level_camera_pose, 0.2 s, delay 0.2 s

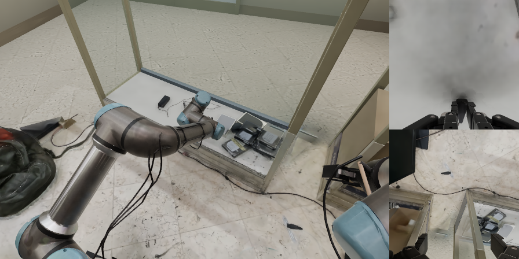R 360 459 247, 18 87 46, -95 3 32, 88. L -28 944 916, -23 89 41, -87 0 -49, 17. Camera 1088, 0 75 66, 100 0 0
R590615312518587546405503532088 L493736479477589541413500451017

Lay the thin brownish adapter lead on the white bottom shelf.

L493736479477588541413500451040
